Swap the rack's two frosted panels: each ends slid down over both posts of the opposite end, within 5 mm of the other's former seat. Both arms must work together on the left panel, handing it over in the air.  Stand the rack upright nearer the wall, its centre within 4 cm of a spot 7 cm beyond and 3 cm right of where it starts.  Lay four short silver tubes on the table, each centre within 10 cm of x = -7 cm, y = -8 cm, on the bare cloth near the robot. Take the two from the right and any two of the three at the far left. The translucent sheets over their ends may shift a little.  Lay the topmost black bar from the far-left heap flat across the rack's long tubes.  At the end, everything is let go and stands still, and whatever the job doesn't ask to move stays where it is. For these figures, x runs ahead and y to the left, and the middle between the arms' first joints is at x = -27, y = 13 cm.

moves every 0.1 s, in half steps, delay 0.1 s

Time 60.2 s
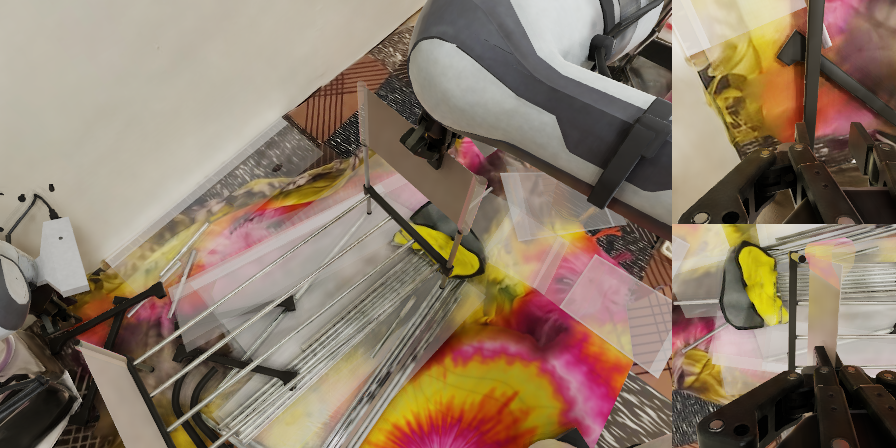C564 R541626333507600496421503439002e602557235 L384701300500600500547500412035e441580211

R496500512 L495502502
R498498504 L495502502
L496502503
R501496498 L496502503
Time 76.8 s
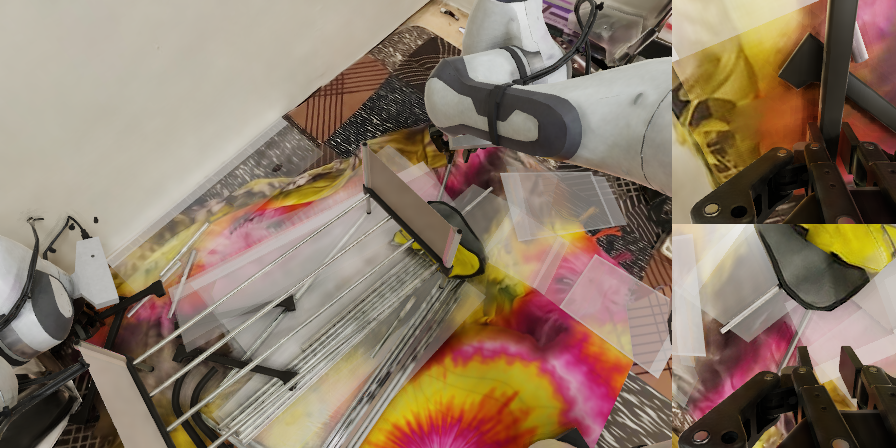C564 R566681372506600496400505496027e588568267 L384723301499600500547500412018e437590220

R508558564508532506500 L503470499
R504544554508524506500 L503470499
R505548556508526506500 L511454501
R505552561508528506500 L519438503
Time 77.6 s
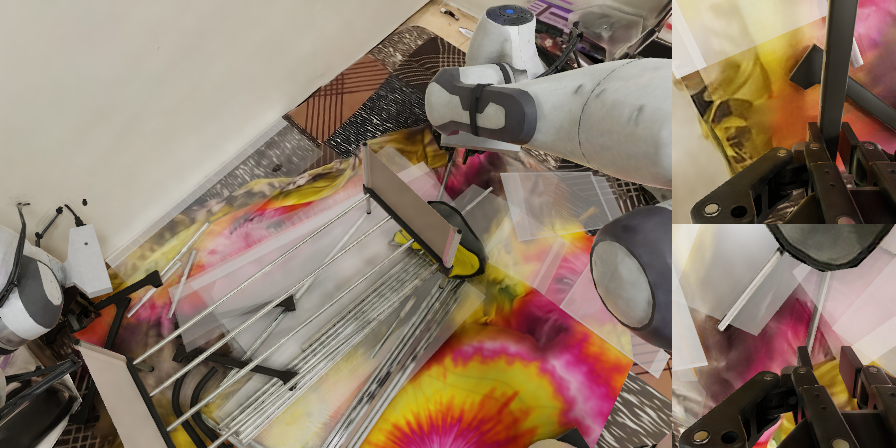C564 R572699384503600496402504518027e585579280 L385714304500600500546500411018e439587218

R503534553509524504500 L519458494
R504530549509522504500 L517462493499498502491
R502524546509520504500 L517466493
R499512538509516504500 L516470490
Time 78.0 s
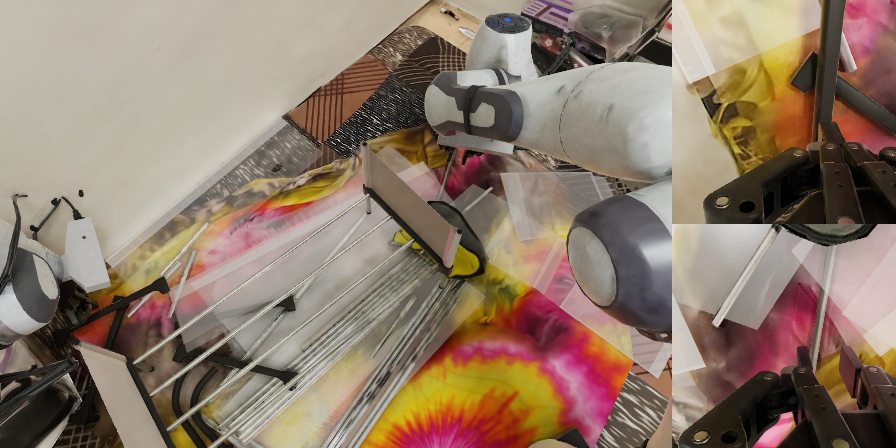C564 R574705388503600496403504526027e584583285 L386710305500600501545501411000e440586217

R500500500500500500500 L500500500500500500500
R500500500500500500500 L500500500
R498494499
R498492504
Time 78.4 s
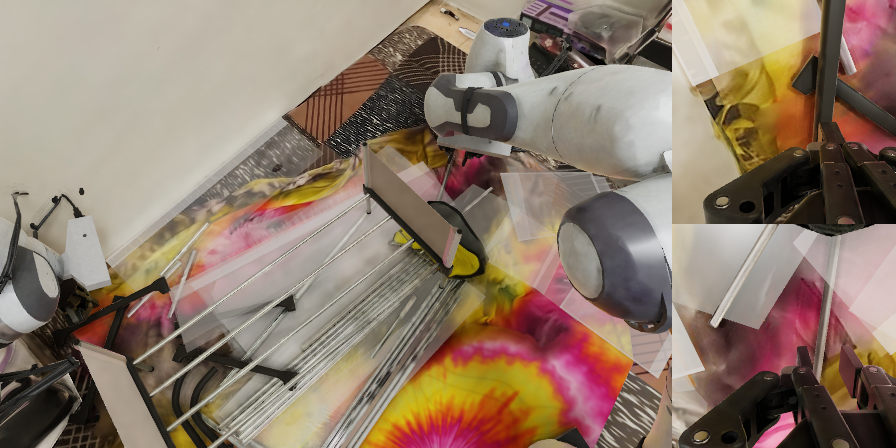C564 R575708388503600495404504527027e584585287 L387710306500600501545501411000e440586217

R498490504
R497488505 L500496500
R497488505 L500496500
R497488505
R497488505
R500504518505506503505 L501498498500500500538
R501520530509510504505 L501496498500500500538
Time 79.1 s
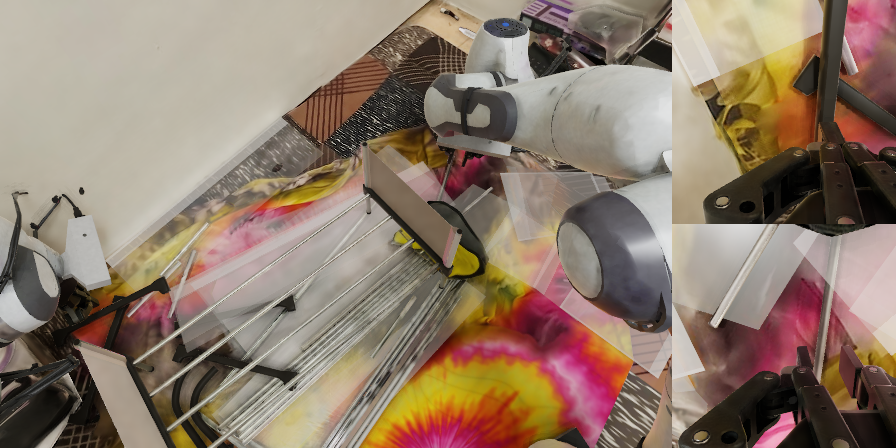C564 R575707389503600496404504527027e583586287 L386710306500600501545501411001e440586217

R501534538511514505505 L501496498500500500537
R501546547513518506500 L501496498500500500524
R501538538509514504500 L495518493503500495511
R500526531507512504500 L490540488504500487500
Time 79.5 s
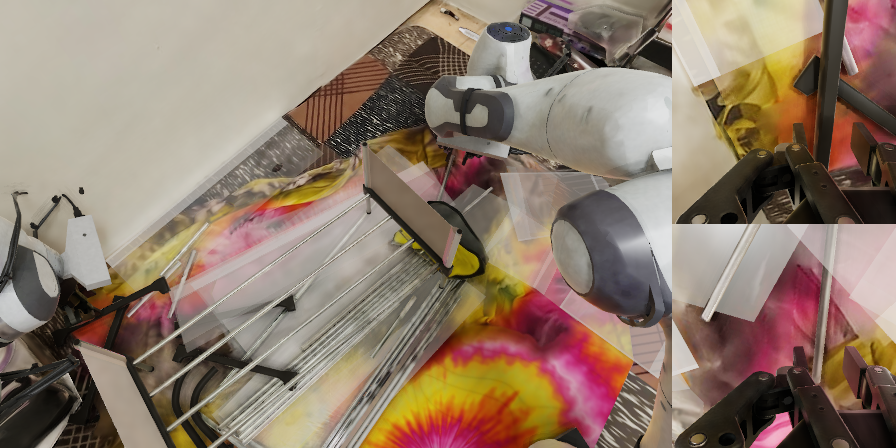C564 R576712393501600499405502531032e583588289 L387710306501600501546501411038e439586217

R496528521505508503500 L485556486505500485500
R494534517505508503500 L482564487507500486500
R494540513505508503500 L487556496506500492500
R492542512504508504500 L493544505
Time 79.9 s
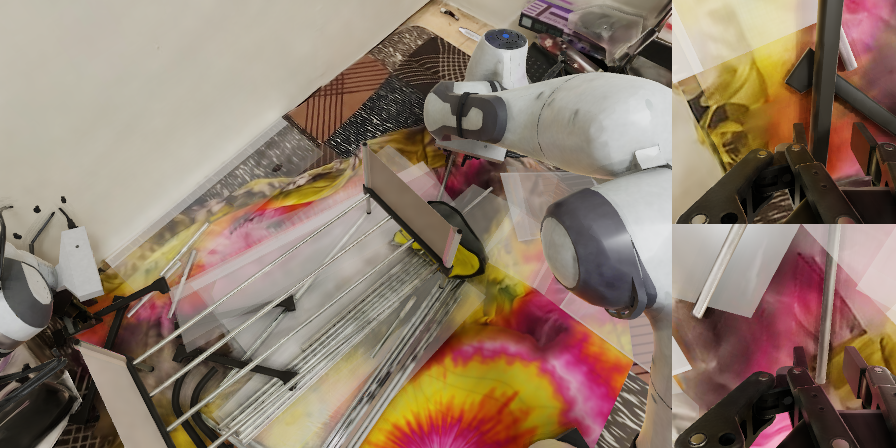C564 R576716394502600499405502532032e583591291 L384718303508600503546499411038e436589218

R492538512504506504500 L500528509
R491532513504506504500 L503518513
R491524513504506504500 L502512510
R491518513504506504500 L499510506
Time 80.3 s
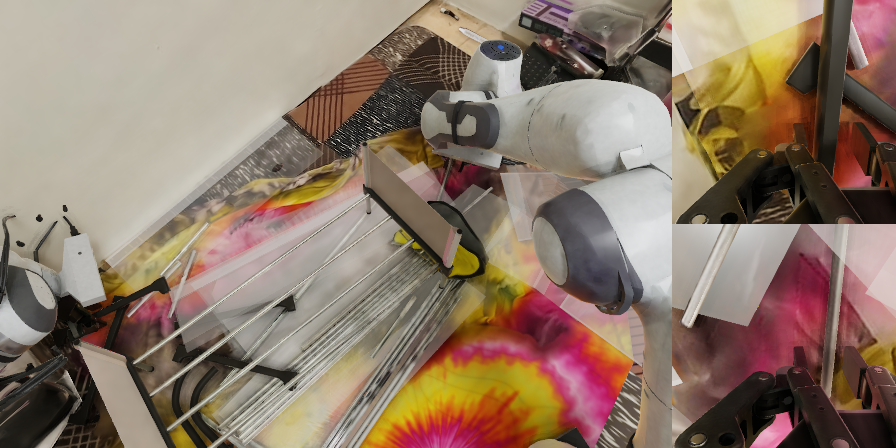C564 R576721394502600499406502533032e582593293 L384722303509600504546499411038e434591219

R491514513504506504500 L499508506
R492512512504506504500 L497506505
R492510512504506504500 L499506506502502501462
R492506512504506504500 L499504506502502501462
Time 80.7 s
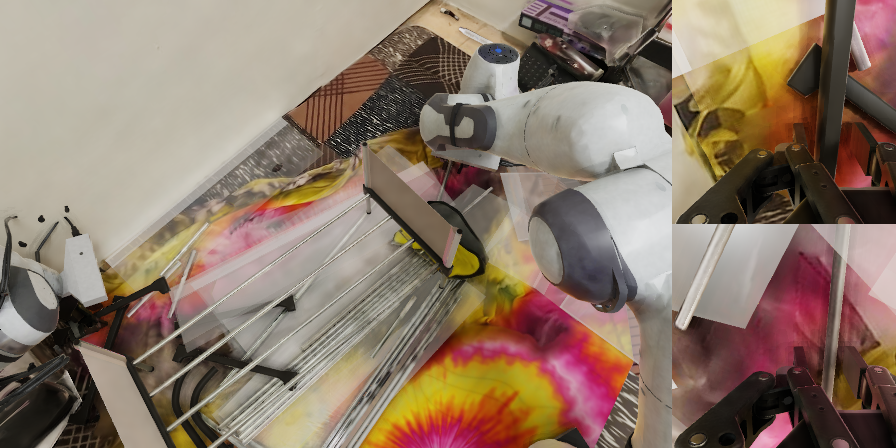C564 R576723394502600499406502533032e582594293 L384723303509600504546499411037e434592219

R492506512506506505468 L499504506502502501463
R492504512506506505468 L500504504502502501480
R493504510504506504469 L500504504502502501482
R494504508504506504486 L499504502502502501482
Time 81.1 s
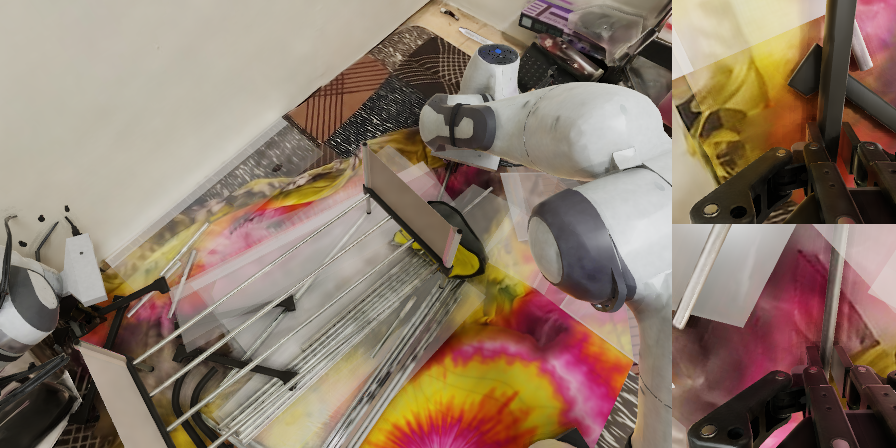C564 R576722395502600500406502533004e582594294 L384723303509600504546499411019e434592219

R495508506503506504500 L504488504502500501482
R494510504503506504500 L508472506
R501504521503506504500 L513444509
R506500537503506504500 L521418508
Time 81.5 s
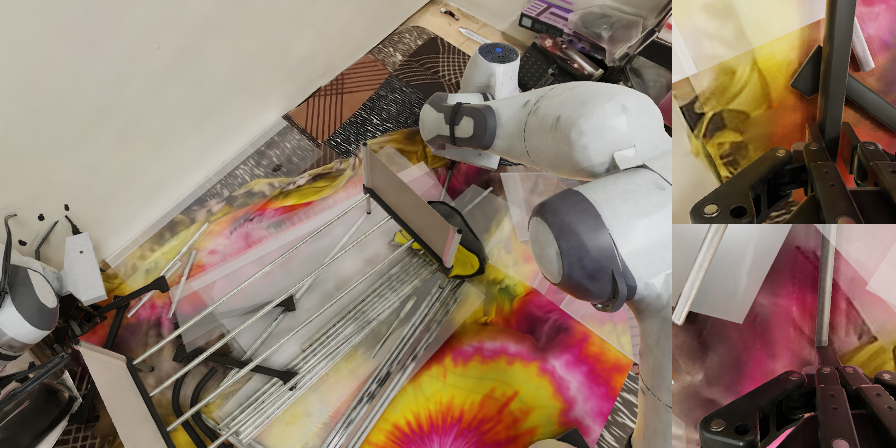C564 R576722395502600500406502533000e582595294 L384721305509600505545500411019e434591219

R508500538503506504500 L520422501
R512502551503504504500 L521420497
R515504564 L520426492
R519500574 L515446487
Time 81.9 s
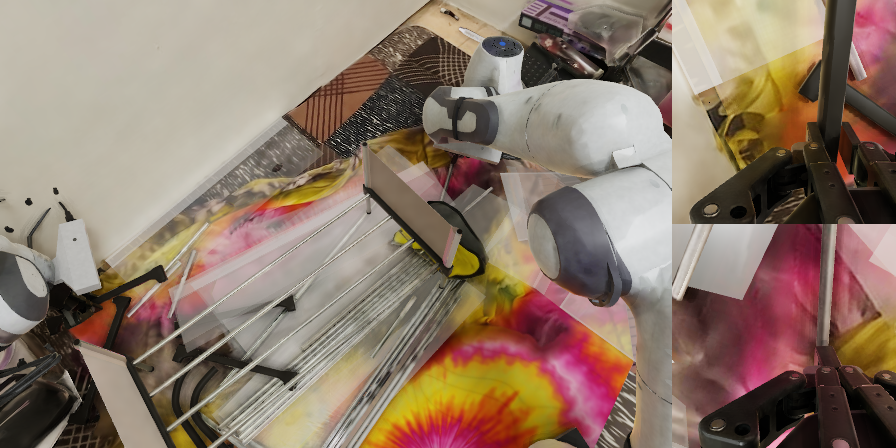C564 R579721401502600501406501534000e583598296 L386711307509599506544501410019e436588217

R521498582 L514466485
R514478565 L511482483
R506464546 L510490480
R498454526 L510492480
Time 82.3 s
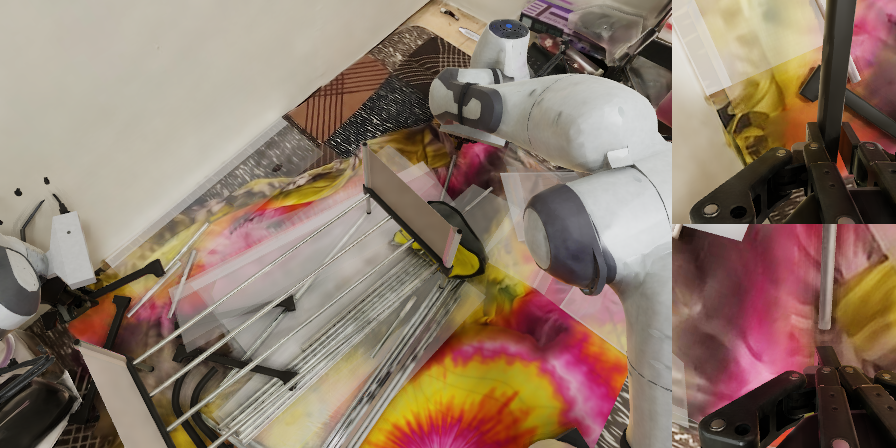C564 R582719410501600501406501535000e585603300 L386708308509599506544502410019e437586216

R494452513 L509492482
R495460506 L509492482
R498464499 L509492482
R502464496 L509492482
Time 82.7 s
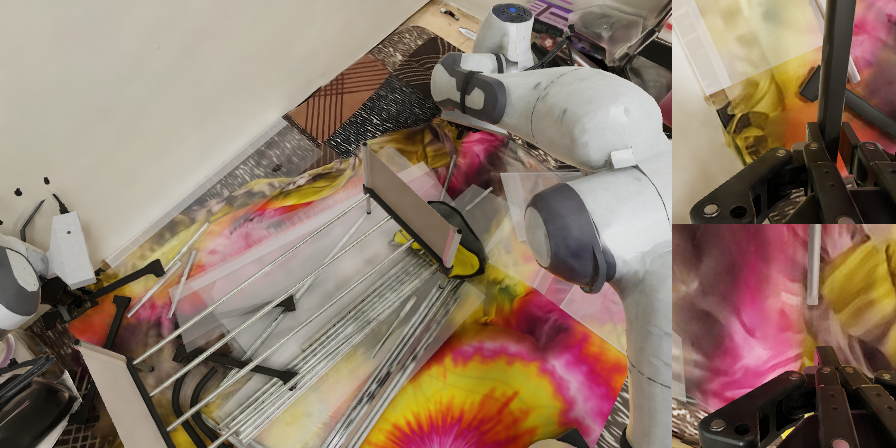C564 R581714412501600502406500534000e586603300 L386708308509599506544502410019e437586216

R504464493 L509492482
R505464494 L509492482
R506464492 L506492483
R506466492 L503492486
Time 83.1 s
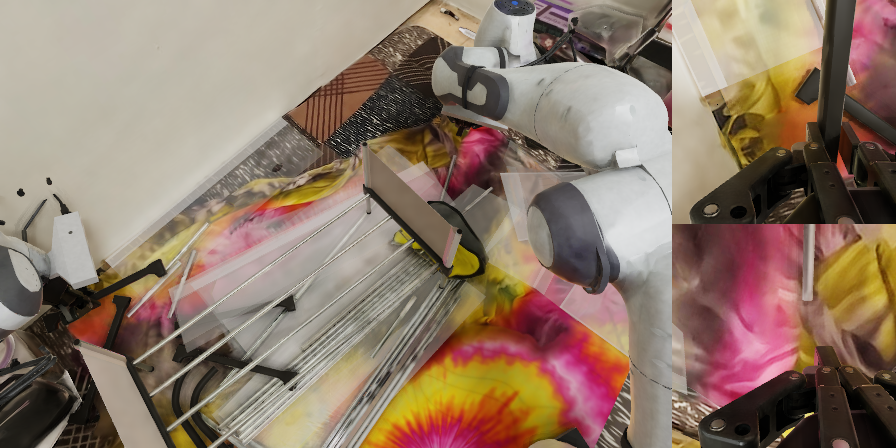C564 R580711413500600502406499534000e586602299 L388708307510599505546500411018e437585215

R506470492 L499494488
R506476492 L496496489
R506480492 L497496492
R506484492 L497498496
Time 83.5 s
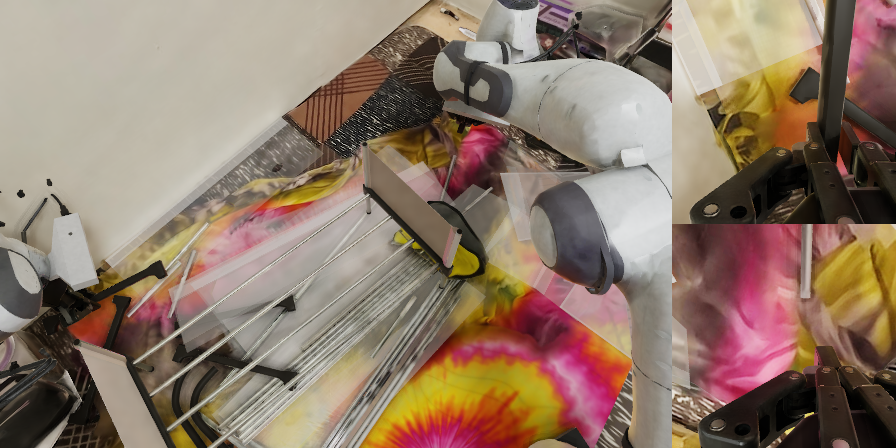C564 R580709413500600502406499534000e586601299 L388707306509599505546500411018e438584215

R506486492
R506488492
R504490491
R502496492
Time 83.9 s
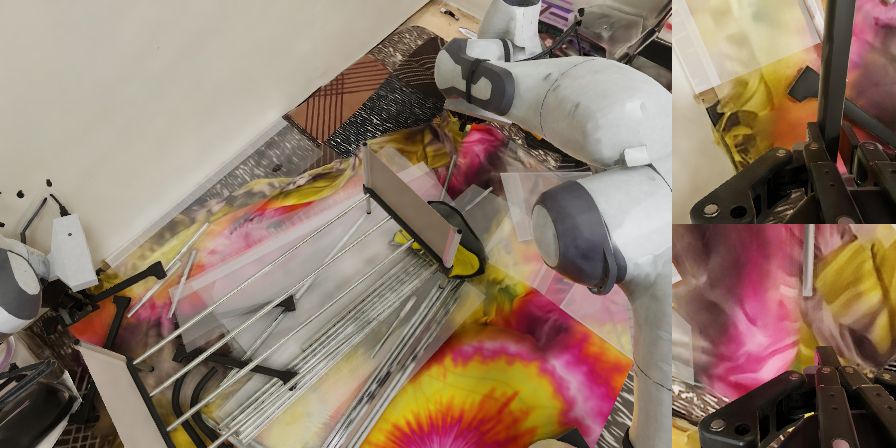C564 R581707413500600502406500534000e586600299 L388707305509599505546500411018e438584215

R500500491
R499502493
R498504495
R498504495
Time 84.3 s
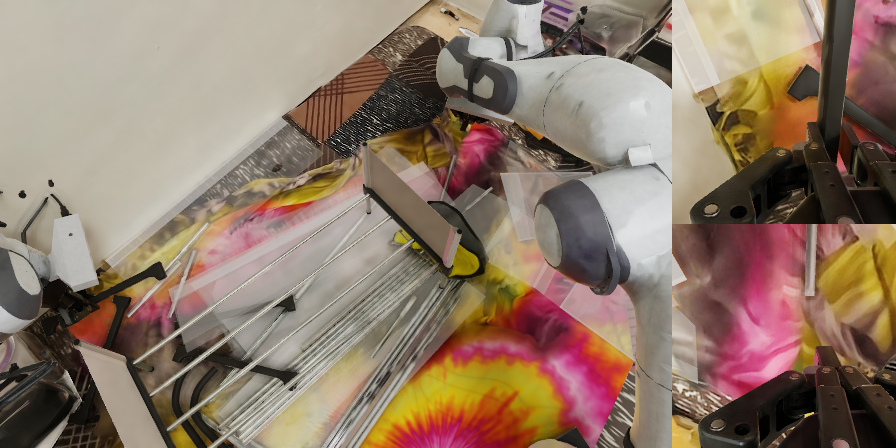C564 R582707412500600501406500534000e587600298 L388707305509600504546500411018e438584215

R498504495
R498504495
R498502495
R498502495
R497502496
R497502496
R497502496
R496502498
R496500498
R496500498
R496500498
R496500498
R496502498
R496502498
R491510478499502502527 L512490504500508500490
R485516459497502501527 L524480505500516500490
R477526435497502501526 L547464510502530501490
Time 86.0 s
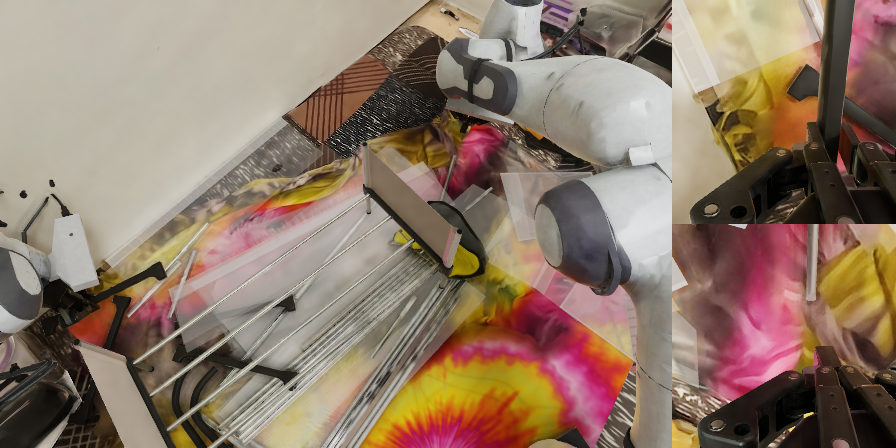C564 R581708410500600500406500534014e586598297 L388707306508600504544500410018e439584214

R472530421500502500512 L566448511502542501490
R477524435 L561454504500536500490
R479518438 L571454493501540498490
R482514446 L577456485501544498490
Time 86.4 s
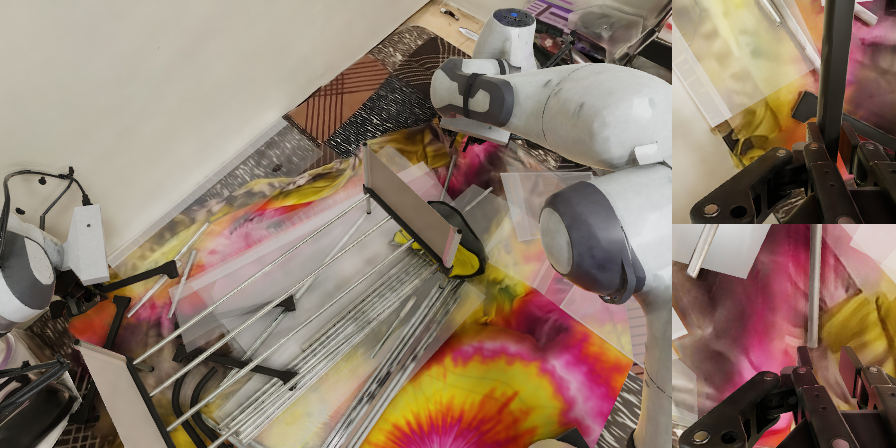C564 R577713400499600498406500534027e585594294 L396700310507600504529502404018e442581213

R489508463 L562468479499536497490
R495504479 L571468475498540499490
R499500493 L579468472498546499490
R501516503 L594470469500552500490
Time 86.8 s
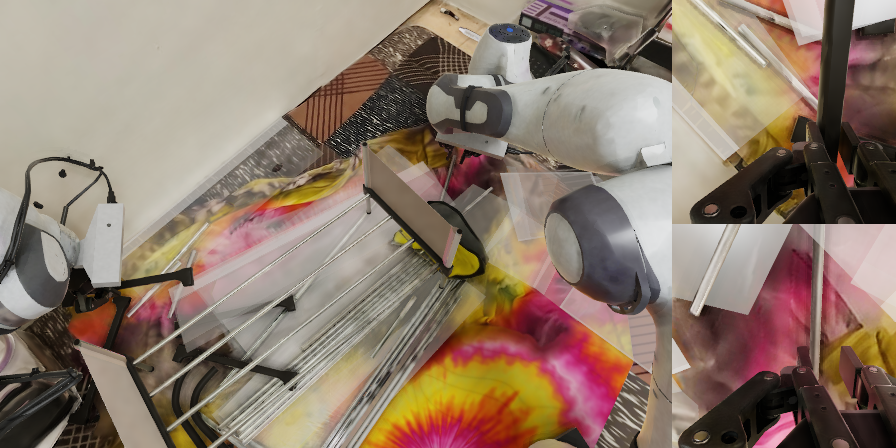C564 R576714394499600497406500534027e584591292 L405696309507600503510503401018e445577210

R501534507 L603472464500554500490
R500534509 L577480467500540500490
R499538511 L573486461500540500490
R499542515 L574492459502544501490
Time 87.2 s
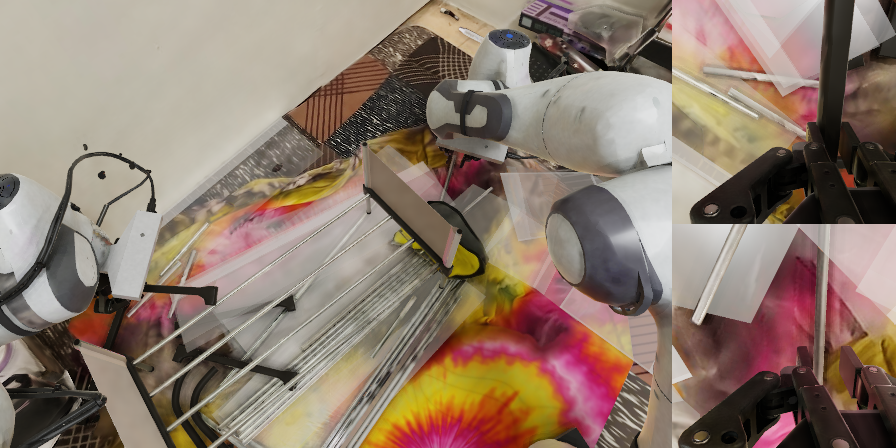C564 R576716393500600497406500534027e584591292 L418692307507600501489502401018e450573206

R499538520 L561496463502536501490
R501538521 L571496462502540501490
R500538522 L577494458502544501490
R500532522 L563494464503538499490
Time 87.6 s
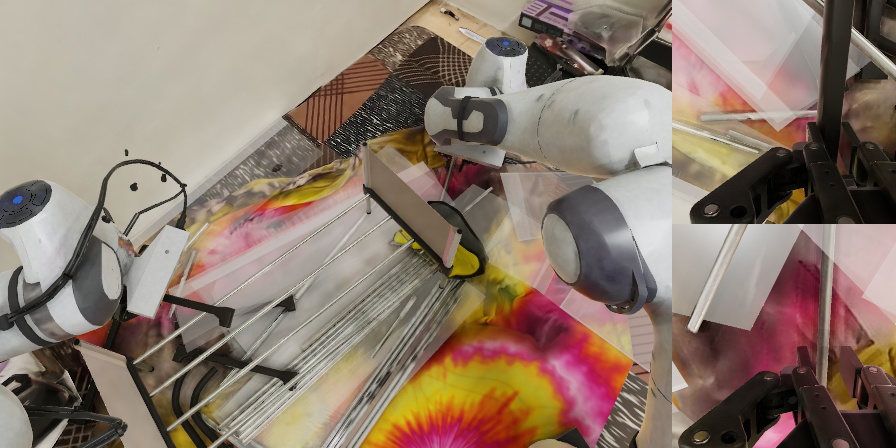C564 R576719392500600497406501534027e584592292 L428692303506600500470502405018e453570203

R499528524 L568488458504540500490
R499526524 L569484452504544502490
R499522524 L553484457504536502490
R499524524 L557476448504540502490
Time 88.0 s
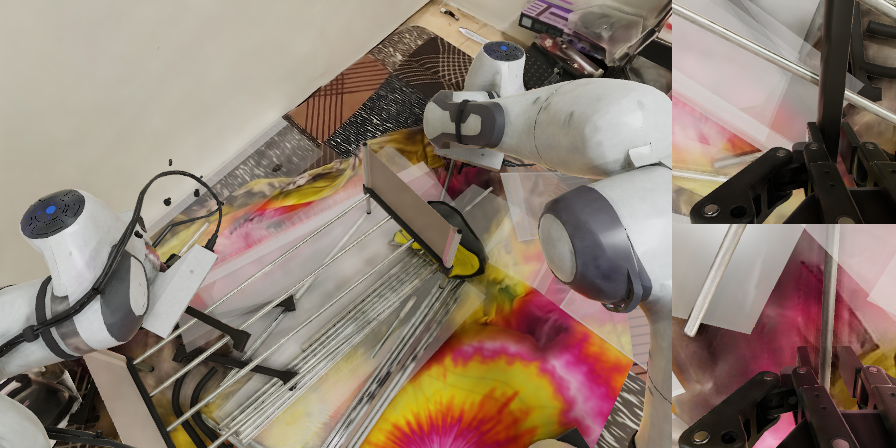C564 R576721392500600497406501534027e583593293 L438691299506600499453502412018e456567198

R499526524 L558470442504544502490
R497524523 L544474448504536502490
R499524524 L546466440504538502490
R499520524 L547460434504542502490
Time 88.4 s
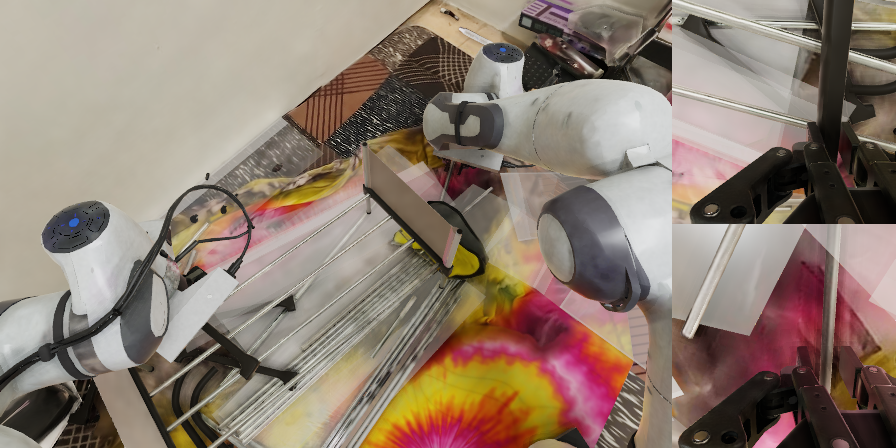C564 R576722392501600497406501534027e583593293 L445688293505600499438502421018e460563192

R499518524 L539466444504536502490
R498518526 L539490444504534502490
R498518526 L536512446502532501490
R498518526 L530522454503526499490
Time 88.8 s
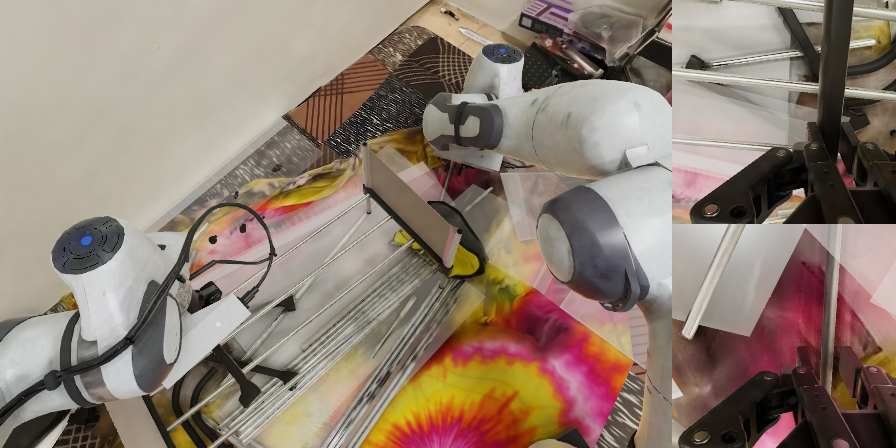C564 R576722392501600497406501534027e583593293 L450685286504600499426502433018e463561185

R498518526 L520532470503518499490
R498518526 L512532481503512499490
R498516521 L507530490503508499490
R496512518 L504528496503506499490
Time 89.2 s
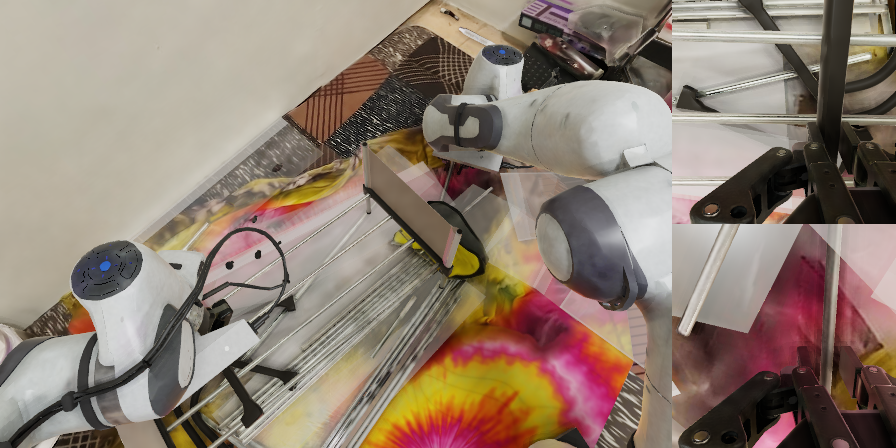C564 R577723394501600499406501534027e583594294 L452690282503600499423502437018e464560184

R496506512 L504524500501506498490
R494502508 L504526502501506498490
R496500504 L503526504501506498490
R496500504 L503528504501506498490
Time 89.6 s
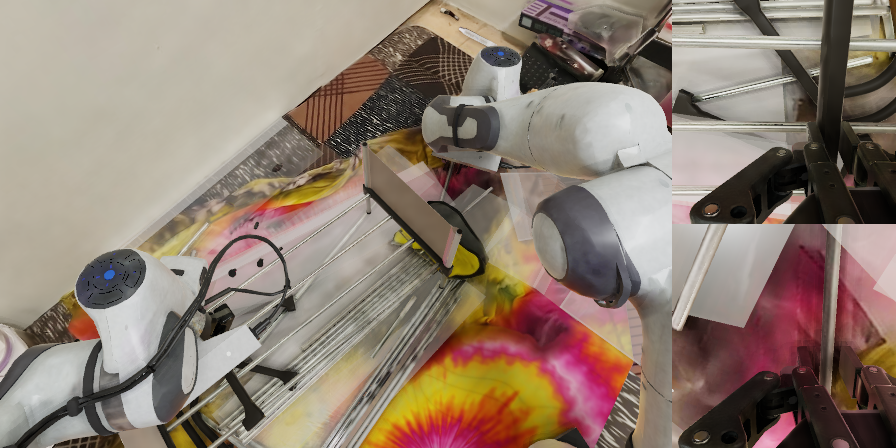C564 R577724395501600500406501534027e583595295 L452692282503600499423502437018e463561185

R496500504 L504526502501506498490
R496500504 L504526502
R496500504 L504520502
R496500504 L503514504
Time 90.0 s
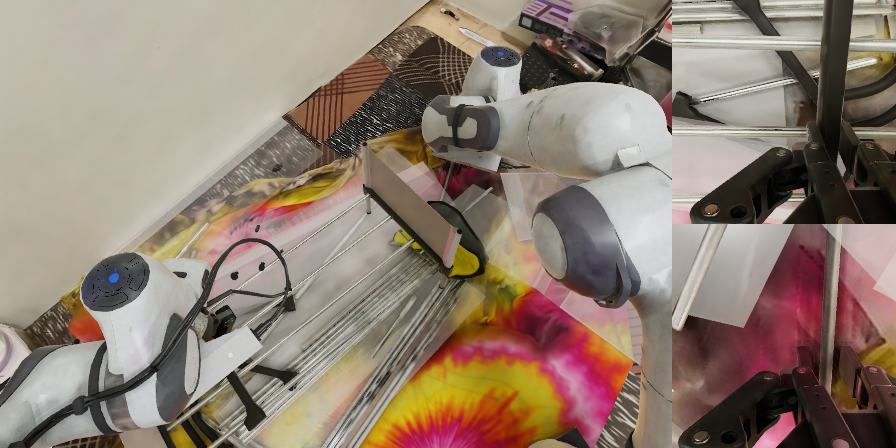C564 R577724395501600500406501535027e583595295 L453695282504600499423502437018e463561186

R496500503 L501510503
L501508503
L501508503
L501508503
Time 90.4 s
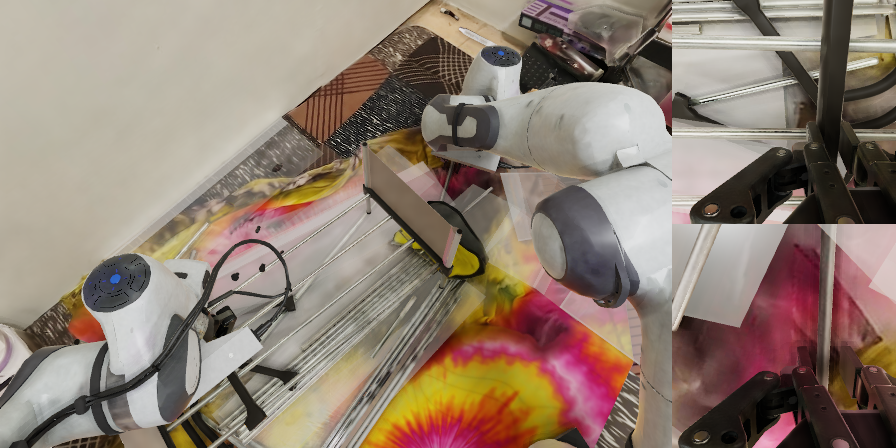C564 R576724395500600500406500535027e583595295 L453695282504600499423502437018e463561187

L501508503
L502508501
L502508501
L502508501
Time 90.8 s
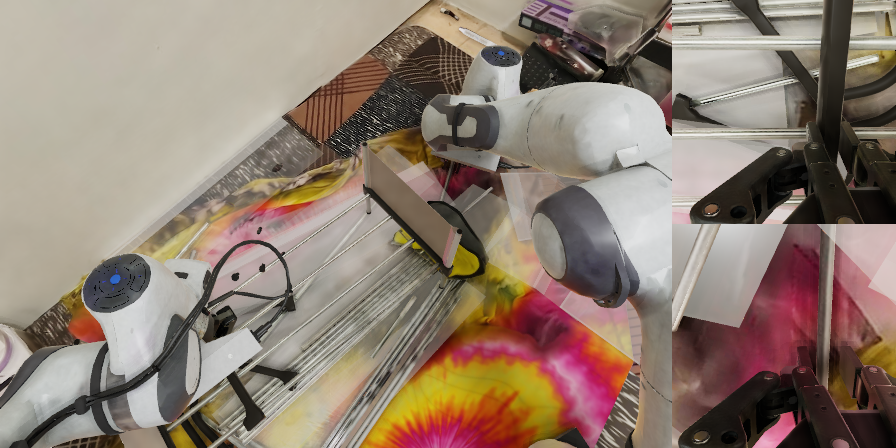C564 R576724395500600500406500535027e583595295 L453695282504600499421503438018e463561187

L502508501
L503508499
L503508499
L503508499
L503508499
L503508499
R500500500500500500473 L503504499500500500514
R500498500500500500473 L503500499500500500514
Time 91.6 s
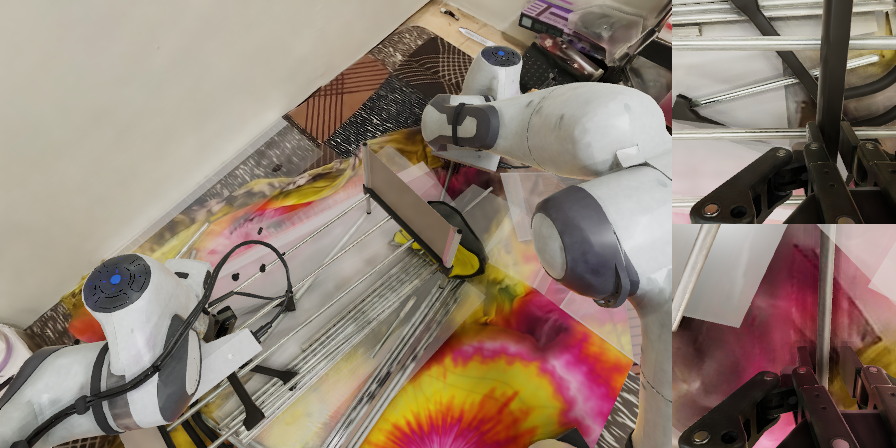C564 R576724395500600500406500535026e583595295 L453695282504600500421503439018e463561187

R500498500500498500474 L503500499500500500514
R501500498498498499491 L501500498500500500507
R501500498498498499492
R501500498498498499492
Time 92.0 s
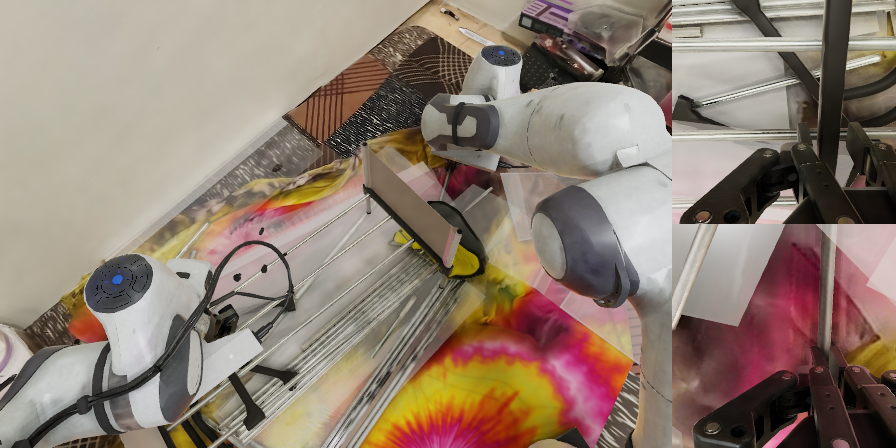C564 R576724395500600500407500535008e583595295 L453695282504600500421503439032e463561187

R501500498498498499492
hold
hold
hold
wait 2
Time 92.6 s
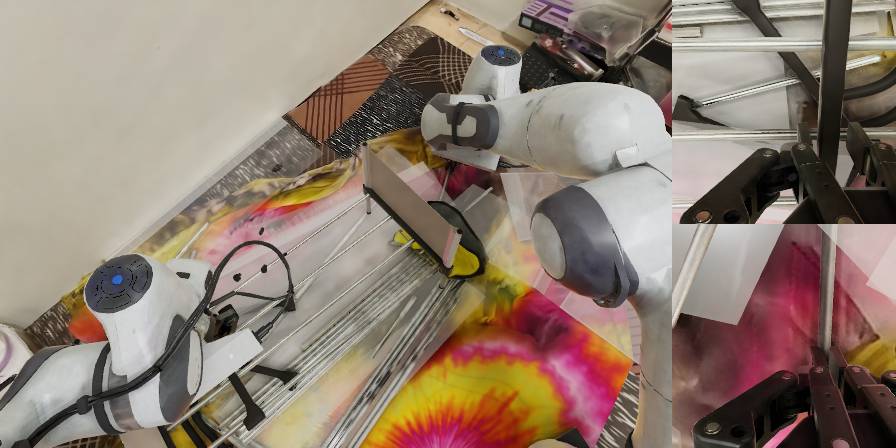C564 R576724396500600500406500535008e583596295 L453695282504600500421503439032e463561187

hold
hold
hold
hold
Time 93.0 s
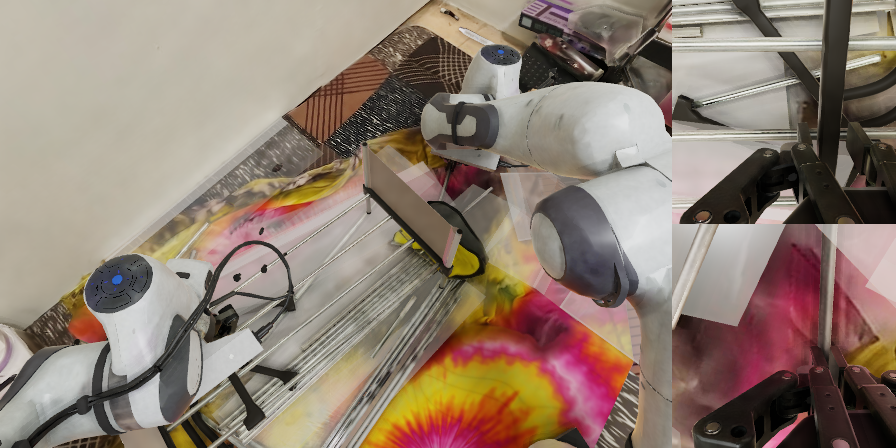C564 R576724395500600499406500535008e583596295 L453695282504600500421503439032e463561187

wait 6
R511496519 L498474499
R517494538 L498450499
R521494557 L493426514500508500500
R523496570 L490404533500516500500
R521498566 L489402544500518500500
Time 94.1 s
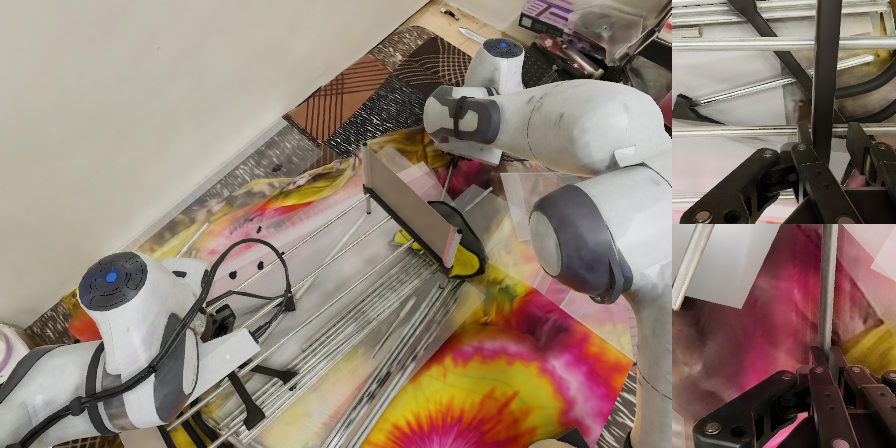C564 R578723400500600499406501535008e584599297 L452690283503600499419502441032e463561185

R520494568 L481428564501528498500
R518488567 L475460581501536498500
R513486558 L476484575500534500500
R508458542 L475502581498532499500
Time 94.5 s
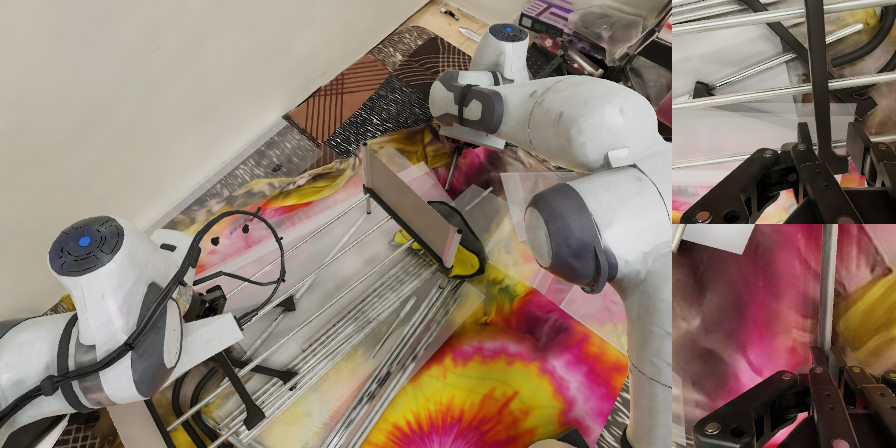C564 R582722408500600498406501535008e586604300 L449681290503600501411503454032e463561185

R503434526 L475510586498534499500
R499412515 L474512592496536498500
R498400490502502501492 L471512593497536501500
R499394466 L471512593497536501500
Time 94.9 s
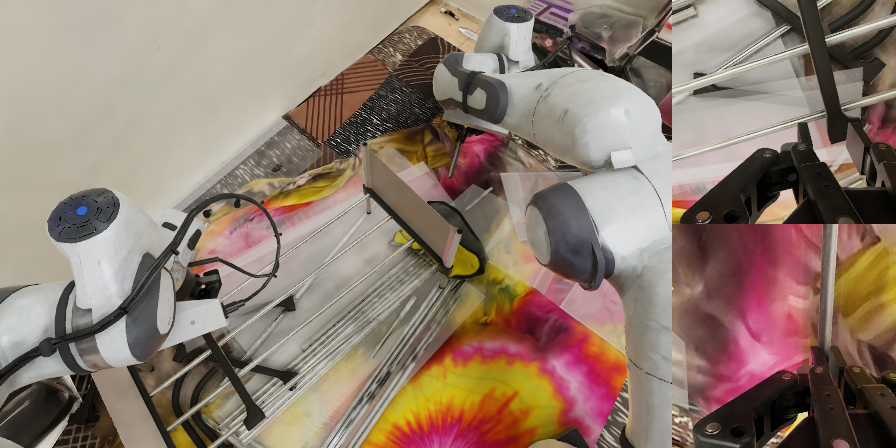C564 R582714412500600499406501534008e587604300 L445683299502600500405502469032e459564193

R501394445500506500492 L472514591497536501500
R500418442498506499492 L479508572498526499500
R498438419497508496492 L478512570498526499500
R500454402497508496492 L478514570498528499500
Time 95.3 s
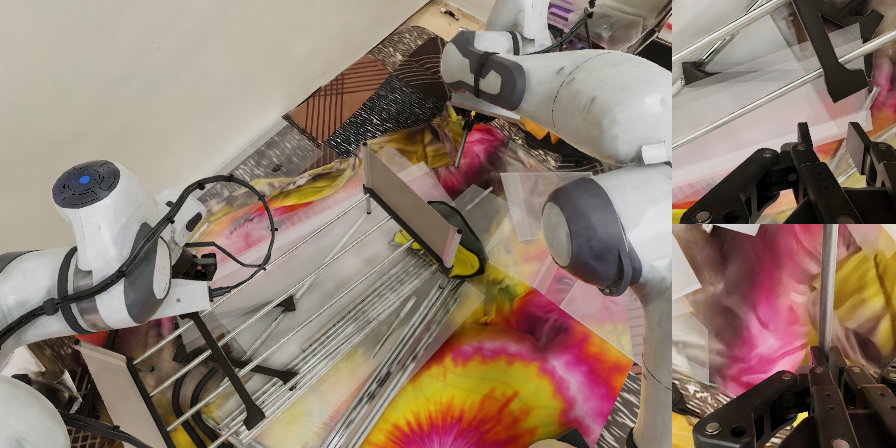C564 R583702408500600499406501535008e587595295 L442686308502600500401502484032e456569202

R499462386497510496492 L477516573497532501500
R498468401499510497492 L480514566497526501500
R499464399502510496492 L481518569497526501500
R500462397504510497492 L480522571498530499500
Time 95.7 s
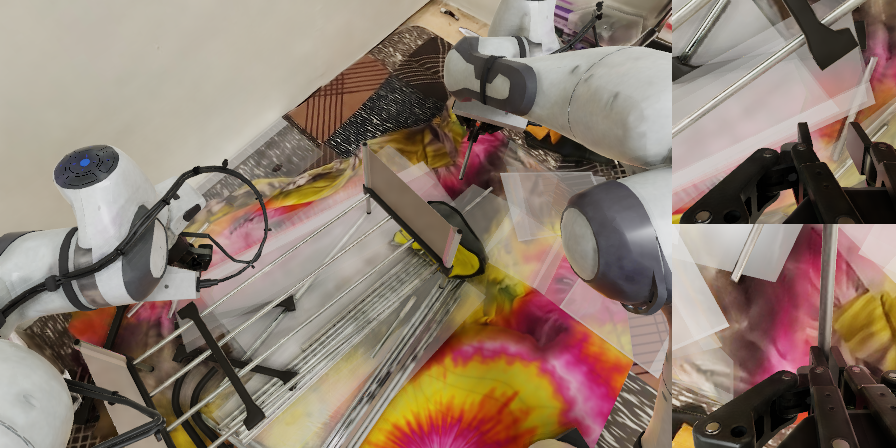C564 R583699396503600495407504537008e587586288 L438689315502600500400502497032e453573208

R502462389504510497492 L480526575498532499500
R499466403504508497492 L483522565498526499500
R498464401504508497492 L485526566498526499500
R497464398505508498492 L484528568497530501500
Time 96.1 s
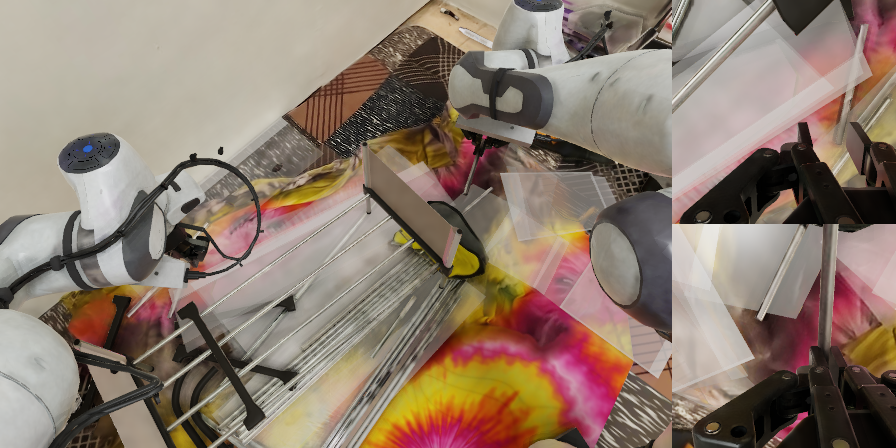C564 R584695384505600494408507539008e588578280 L435693322502600500401502511032e451579214

R496462391505510498492 L484532572499534502500
R496468404504508500492 L488526563500526500500
R496466402504508500492 L487530565498526499500
R497464398504508500492 L487532567498530499500
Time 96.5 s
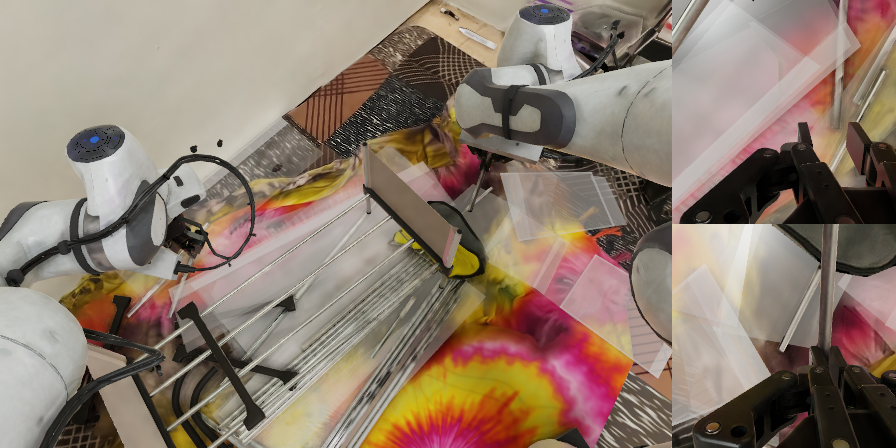C564 R585692372507599492410509542008e590571271 L433697329501600500403501525032e448585220

R496464391505508498492 L484534572498532499500
R493468407507508499492 L488528563498526499500
R492466404506508501492 L488532563500526500500
R492466400506508501492 L488532563500528500500
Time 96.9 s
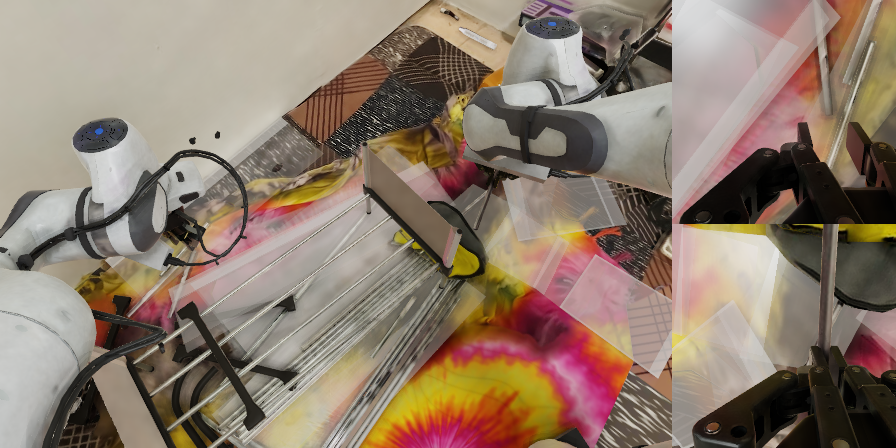C564 R585688360509599491411512544008e593565262 L430702336500600500407500538032e446593225

R494466392506508501492 L487534567500530500500
R493470407506506501492 L491526558498524499500
R491468402506506501492 L494524553498520499500
R493466398504506500492 L496520547498518499500
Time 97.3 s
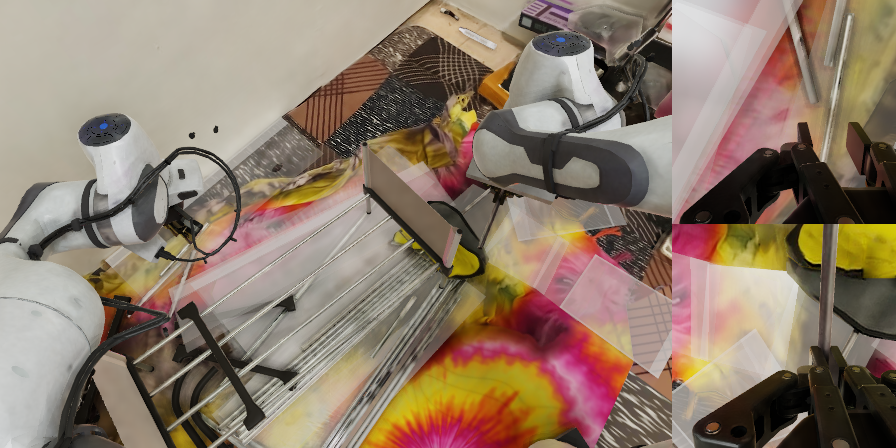C564 R586685349511599490413514547008e598561252 L427706342500600500413500549032e445600230

R493464389504508500492 L497516546500518500500
R491468402504506502492 L501512538500514500500
R488466398504506502492 L504508529500510500500
R490464394504506502492 L507504521498506499500
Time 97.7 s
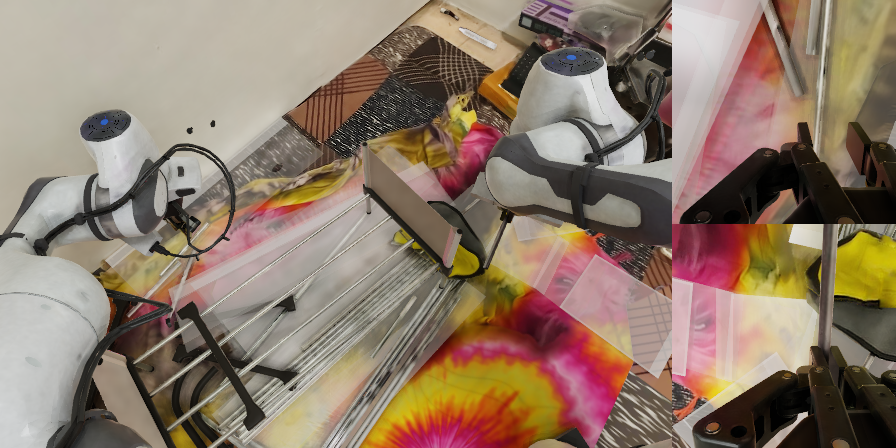C564 R587682337512599489414515549008e604558242 L426709346500600501416500554032e444605232

R490464386503508499492 L510500516
R491468402504506500492 L511498514
R492468400504506500492 L511498514
R494470396504506500492 L509498513
